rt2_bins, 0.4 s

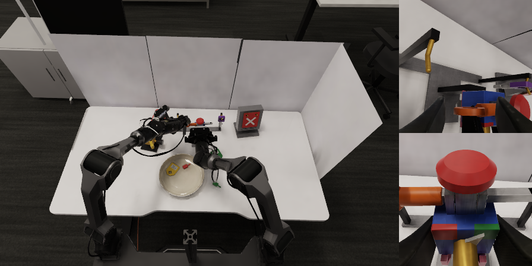R 471 -19 117, 92 9 -37, 10 -100 0, 48. L 474 54 162, 62 -49 -61, 10 -73 68, 45. Camera -153 -35 1028, 55 2 -83, 5 -100 1

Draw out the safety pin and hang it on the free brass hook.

0 128 128 128 128 128 128 155 128 128 127 128 128 128 143
